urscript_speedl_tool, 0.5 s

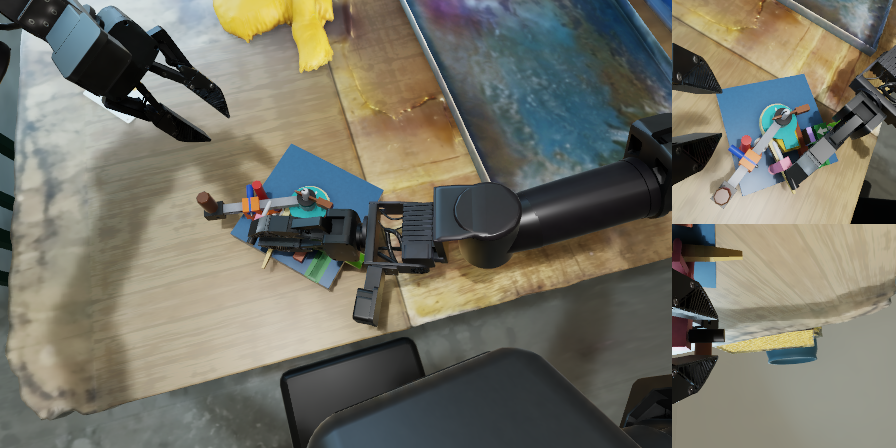R -120 564 171, -97 24 10, -23 -97 12, 33. L -173 435 294, 47 88 -2, -65 33 -68, 37. Camera 709, 0 95 32, 100 0 0

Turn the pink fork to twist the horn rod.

speedl(in_tool([0.018, 0.001, -0.016, 0.00, 0.00, 0.00]), a=5) # right
rq_move(171) # right
speedl(in_tool([0.000, 0.000, 0.000, 0.00, 0.00, 0.00]), a=5) # left
rq_move(163) # left
